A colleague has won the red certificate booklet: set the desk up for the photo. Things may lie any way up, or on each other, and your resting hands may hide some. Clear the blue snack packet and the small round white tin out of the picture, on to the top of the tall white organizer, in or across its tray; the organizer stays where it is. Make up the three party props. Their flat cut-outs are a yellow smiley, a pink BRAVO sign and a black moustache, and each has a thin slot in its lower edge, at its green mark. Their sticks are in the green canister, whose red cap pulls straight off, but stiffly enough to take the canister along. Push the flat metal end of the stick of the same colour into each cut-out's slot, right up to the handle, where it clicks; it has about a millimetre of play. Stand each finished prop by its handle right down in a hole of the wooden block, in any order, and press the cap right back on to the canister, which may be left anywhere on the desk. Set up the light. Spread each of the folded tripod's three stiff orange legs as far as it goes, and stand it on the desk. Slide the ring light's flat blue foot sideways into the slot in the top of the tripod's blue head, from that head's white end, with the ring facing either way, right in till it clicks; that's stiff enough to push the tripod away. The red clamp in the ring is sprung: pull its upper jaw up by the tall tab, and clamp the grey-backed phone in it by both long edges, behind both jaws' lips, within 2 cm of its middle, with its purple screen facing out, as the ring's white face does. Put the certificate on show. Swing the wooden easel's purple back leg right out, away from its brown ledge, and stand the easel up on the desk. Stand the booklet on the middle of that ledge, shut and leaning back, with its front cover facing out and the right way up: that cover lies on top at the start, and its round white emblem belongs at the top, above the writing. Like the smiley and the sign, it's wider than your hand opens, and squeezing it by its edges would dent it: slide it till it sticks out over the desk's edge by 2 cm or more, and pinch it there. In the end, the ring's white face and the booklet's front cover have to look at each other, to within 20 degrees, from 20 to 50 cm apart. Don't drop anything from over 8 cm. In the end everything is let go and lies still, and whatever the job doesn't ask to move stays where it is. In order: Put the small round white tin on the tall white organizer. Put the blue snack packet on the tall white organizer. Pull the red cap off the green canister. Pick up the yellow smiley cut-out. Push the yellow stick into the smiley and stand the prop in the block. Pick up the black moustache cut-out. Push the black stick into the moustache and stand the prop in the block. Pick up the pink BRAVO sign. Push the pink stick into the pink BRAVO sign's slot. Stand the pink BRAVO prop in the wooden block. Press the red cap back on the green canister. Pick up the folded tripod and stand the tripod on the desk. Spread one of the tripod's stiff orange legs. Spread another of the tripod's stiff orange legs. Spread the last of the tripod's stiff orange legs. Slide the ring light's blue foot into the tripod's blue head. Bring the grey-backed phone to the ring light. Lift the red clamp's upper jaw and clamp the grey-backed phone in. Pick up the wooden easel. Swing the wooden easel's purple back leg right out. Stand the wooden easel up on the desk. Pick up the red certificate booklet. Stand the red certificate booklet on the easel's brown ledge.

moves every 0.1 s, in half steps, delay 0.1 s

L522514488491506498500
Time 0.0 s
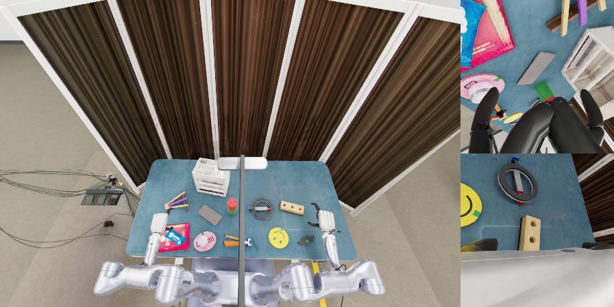C552 R612766351446564555518445581096e624704266 L413782348557572540496453588094e387711272

L545530474481512497500
L547530475481514497500
L545528476481514497500
L549530472481514497500
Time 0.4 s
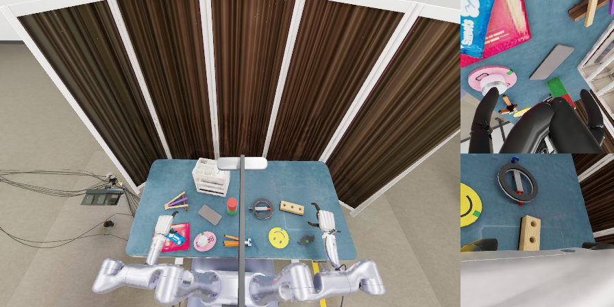C552 R612766351446564555518445581096e624704266 L421787344561574528502463593094e387709273

L545528474484512497500
L544528475481512497495
L552532472479514497495
L545528476483514498500
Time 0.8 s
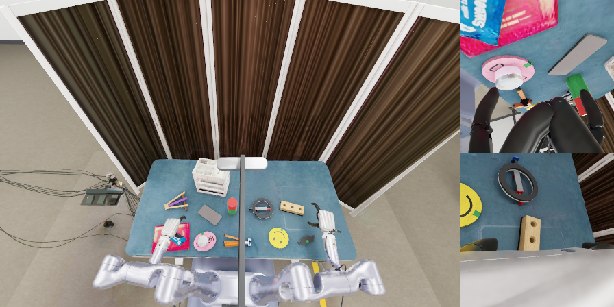C552 R612766351446564555518445581096e624704266 L431793338565575512510476597092e388708276

L545528476483514495500
L548530473481512497500
L547528475481512497500
L529516486490506496500
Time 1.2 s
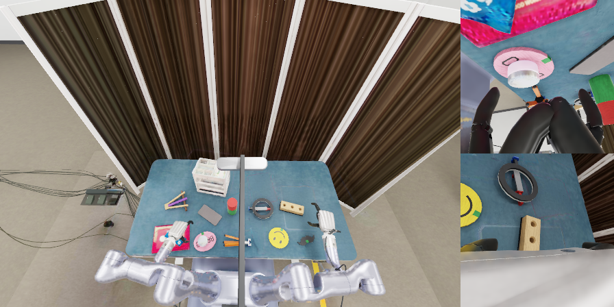C552 R612766351446564555518445581096e624704266 L440799333567574497518488598091e388708281

L521512489493506499500
L523514486491506498500
L526514486491506498500
L521512489491506498500
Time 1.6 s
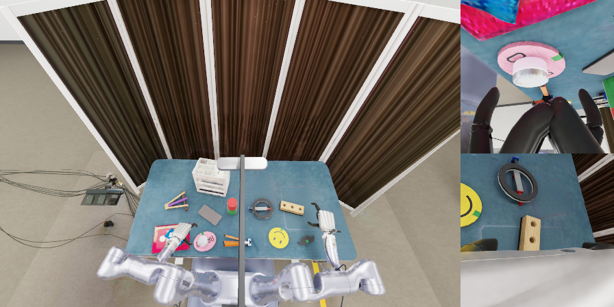C552 R612766351446564555518445581096e624704266 L444802331567573489522494597091e389708283

L516510491494504497500
L512508492496504499500
L512508492494504500500
L511508494
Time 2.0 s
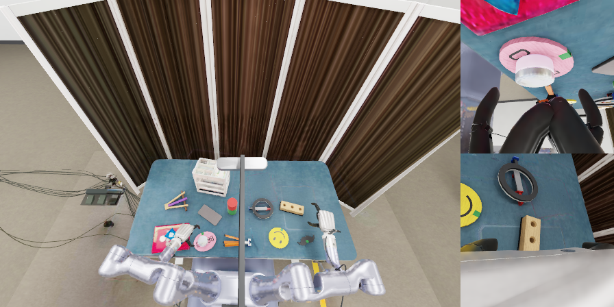C552 R612766351446564555518445581096e624704266 L448804329568572484525497597091e390709285

L511506494496502499500
L511506494
L507504495
L504502498
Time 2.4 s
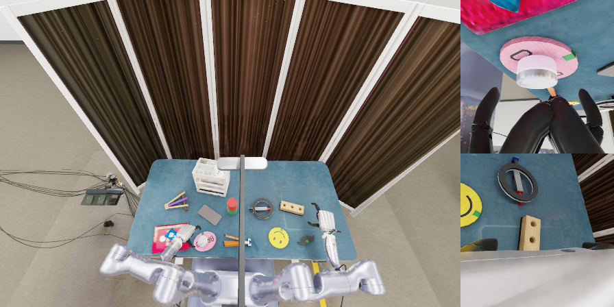C552 R612766351446564555518445581096e624704266 L449805328568571482526499596091e390709286

hold
hold
L512514495
L524524492
L525522490
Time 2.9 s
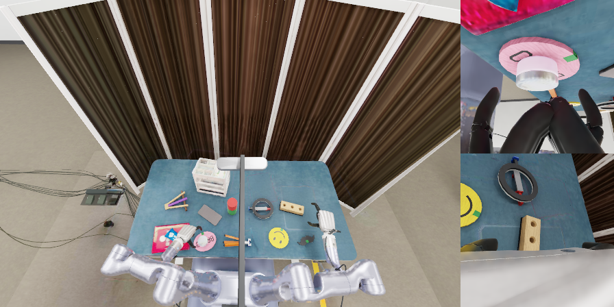C552 R612766351446564555518445581096e624704266 L451807328567572481527500596091e391711286

L519518493
L514516496
L513514498
L510510498
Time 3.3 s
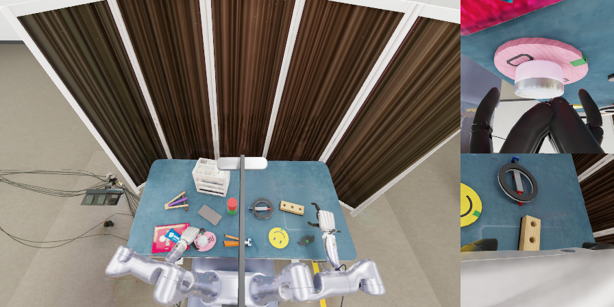C552 R612766351446564555518445581096e624704266 L455811326568571481527500596091e392716286

L506506500499500499500
L506508500
L506510500
L510510498
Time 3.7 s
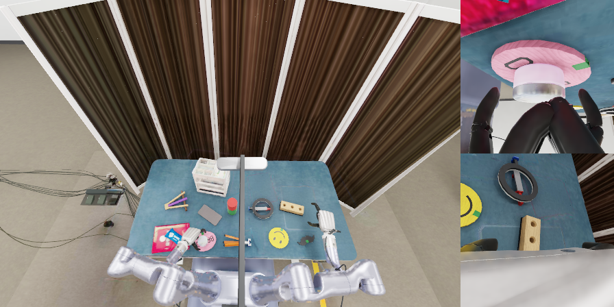C552 R612766351446564555518445581096e624704266 L456812326568571481527500596091e393718286

L506506500
L503502500500500500460
L499500501501500501460
L499500501500500500460
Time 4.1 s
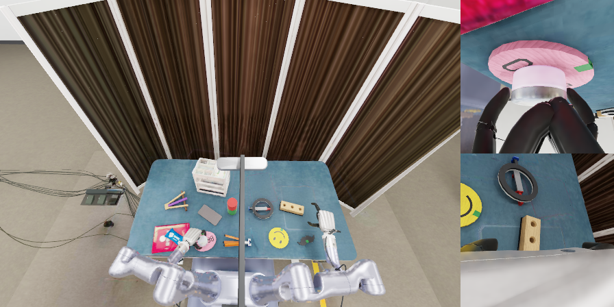C552 R612766351446564555518445581096e624704266 L457813325568571480527500596062e394719286

L499500501500500500460
L499500501500500500460
L499500501501500501460
hold
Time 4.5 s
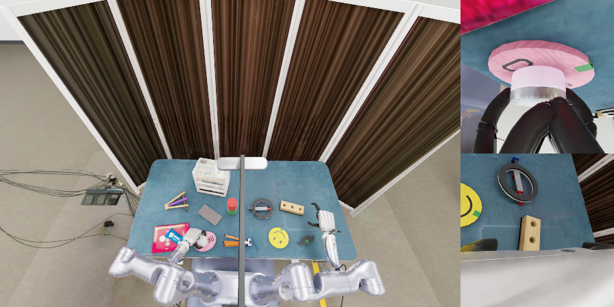C552 R612766351446564555518445581096e624704266 L457813325568571480527501596059e394719286

hold
hold
hold
L500478500
L500458500
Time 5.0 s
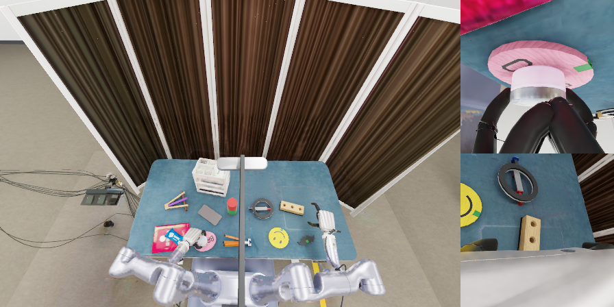C552 R612766351446564555518445581096e624704266 L457813325568571480527500596059e393718286

L497428503
L496410504
L495442506
L493482505
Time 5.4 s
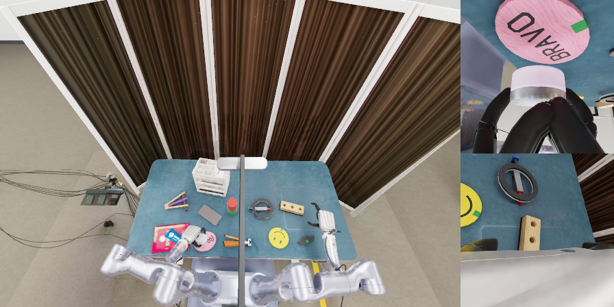C552 R612766351446564555518445581096e624704266 L458800325568571481527500596059e390709286

hold
hold
hold
L499468537501494499490
L500438575504488496490
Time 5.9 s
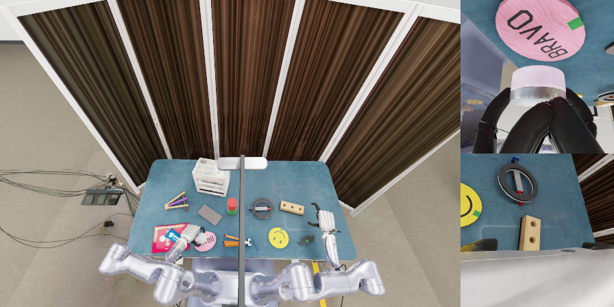C552 R612766351446564555518445581096e624704266 L457798327568571481526501597059e390706287

L501422595507486495490
L501426592505486497490
L501424592505486497490
L501422592505486497490
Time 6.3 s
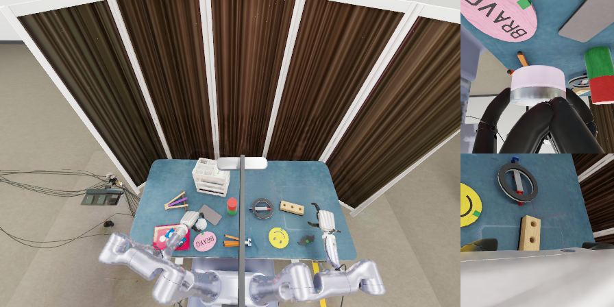C552 R612766351446564555518445581096e624704266 L457784344572569491515497599059e393695294

L502424593505486497490
L505426593505488497490
L508428596506486500490
L507430600507484501490
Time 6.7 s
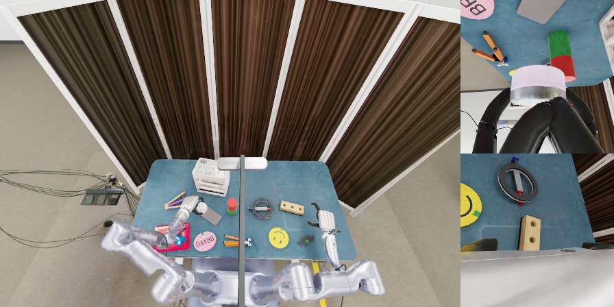C552 R612766351446564555518445581096e624704266 L457769363574567500504495600059e398683301

L512442586506488500490
L514454571504490501490
L512460565503490500490
L511470545503494500490
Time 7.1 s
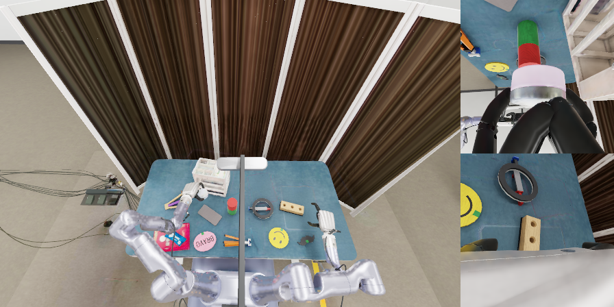C552 R612766351446564555518445581096e624704266 L459759379573567509495492600059e406675307

L510474546501492501490
L513472557501490501490
L516464569504490501490
L515478543503494500490
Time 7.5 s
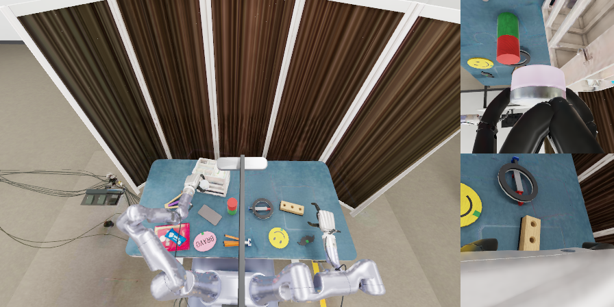C552 R612766351446564555518445581096e624704266 L460753390572568515488491599059e413671311

L519482541500492500490
L521482554497486500490
L527472562500486500490
L537482558499482499490
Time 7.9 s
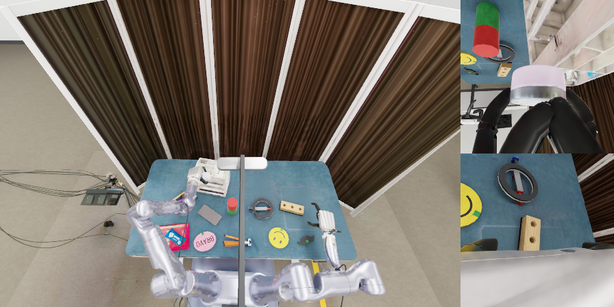C552 R612766351446564555518445581096e624704266 L463749401570568521480491598059e422669316

L547490556494478497490
L545494540494484497490
L551498536493480496490
L553508540490472496490
